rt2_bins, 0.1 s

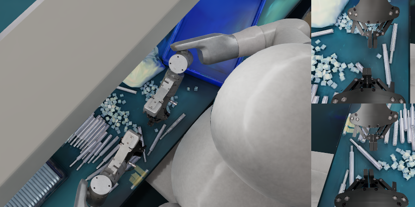R 241 50 78, -15 75 -64, 98 17 -3, 2. L 241 117 75, 14 -76 -63, -98 -17 -1, 0. Camera 136 146 1050, 14 -16 -98, -75 -66 0

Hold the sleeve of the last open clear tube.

0 121 118 121 130 126 132 254 118 121 123 129 128 132 255
